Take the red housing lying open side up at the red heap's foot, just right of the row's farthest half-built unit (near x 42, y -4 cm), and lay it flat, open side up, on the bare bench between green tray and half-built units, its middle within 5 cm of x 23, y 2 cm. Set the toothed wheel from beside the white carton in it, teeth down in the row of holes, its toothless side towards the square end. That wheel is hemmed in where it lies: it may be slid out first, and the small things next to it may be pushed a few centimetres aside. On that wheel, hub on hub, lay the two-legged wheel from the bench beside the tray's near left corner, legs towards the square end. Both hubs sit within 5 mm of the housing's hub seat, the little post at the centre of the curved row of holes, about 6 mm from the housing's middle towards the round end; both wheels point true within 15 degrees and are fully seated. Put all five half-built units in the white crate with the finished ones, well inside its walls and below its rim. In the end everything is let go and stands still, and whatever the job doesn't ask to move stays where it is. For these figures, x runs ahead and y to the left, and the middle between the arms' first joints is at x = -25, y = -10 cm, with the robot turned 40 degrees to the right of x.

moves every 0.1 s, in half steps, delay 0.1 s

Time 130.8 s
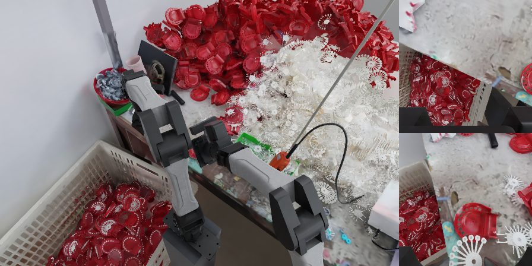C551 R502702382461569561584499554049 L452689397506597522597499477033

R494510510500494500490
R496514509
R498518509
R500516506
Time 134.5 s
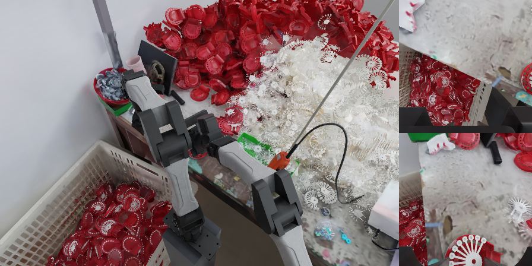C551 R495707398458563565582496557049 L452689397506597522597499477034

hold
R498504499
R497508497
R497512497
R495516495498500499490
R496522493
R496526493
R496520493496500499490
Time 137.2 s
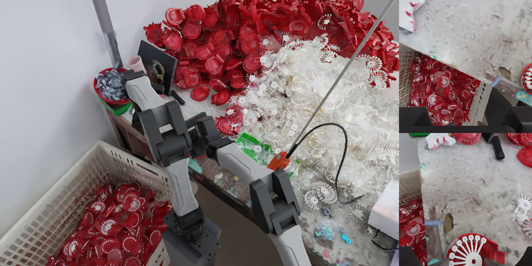C551 R494711398459564565582496557049 L452689397506597522597499477034

hold
hold
hold
R500498500500500500514
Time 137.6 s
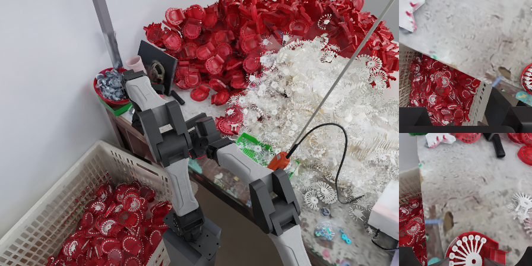C551 R494711398459565564582496557049 L452689397506597522597499477034

R500498500500500500507
hold
R500498500500500500494
hold
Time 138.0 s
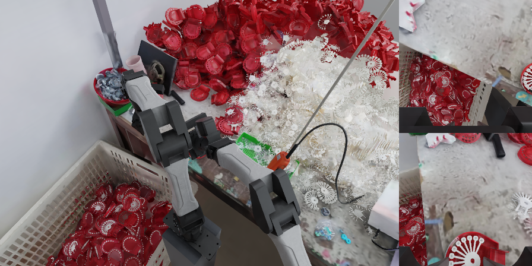C551 R494711398459565564582496557053 L452689397506597522597499477034

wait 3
R501492502
R499488502502500501500
R499480504
R497472505505500503500
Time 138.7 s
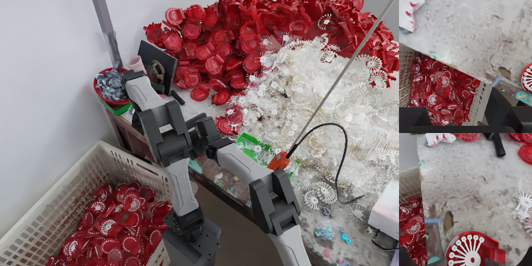C551 R494712397459565564582496557055 L452689397506597522597499477034

R498452507509500504500
R496432509512500505500
R498412507514500507500
R499390504519500509500
R504380493520500511500
R511374480522500511500
R521384463519500509500
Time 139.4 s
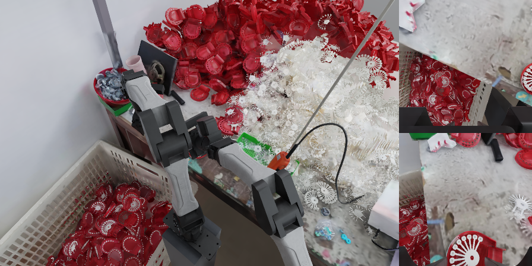C551 R495707396458563566582496557055 L452689397506597522597499477034

R528402451514500507500
R535418439510500506500
R537426432509500504500
R543434416501504502500
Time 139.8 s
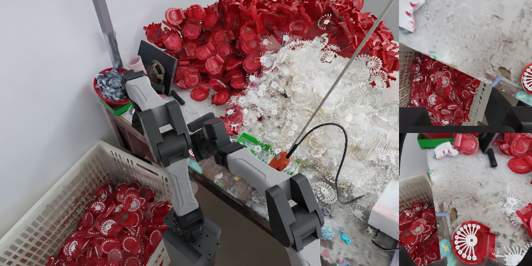C551 R500699387457560567582495556055 L452689397506597522597499477034

R547436404493510498500
R552440393484516496500
R550446387479520493500
R555452383480520495500
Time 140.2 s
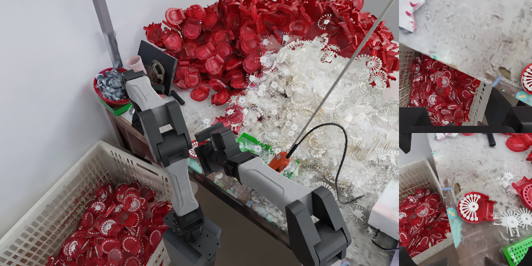C551 R508696369464570561585497553055 L452689397506597522597499477034

R561458382482520496500
R574460376489514497500
R580462375496508499500
R583464372500504500500
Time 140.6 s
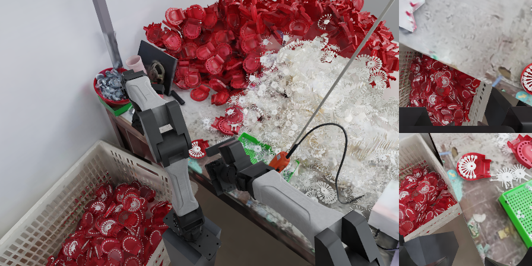C551 R520695347473581553589499547055 L452689397506597522597499477034

R587466371500502500500
R589472370498500499500
R588476373498500499500
R558480422
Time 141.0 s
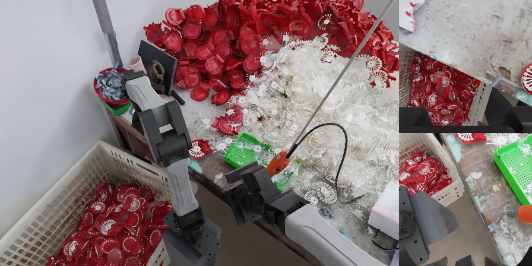C551 R534692322476584548589499546055 L452689397506597522597499477034

R528482472507498504500
R508488500507498504500
R506494500
R504490501505498503500
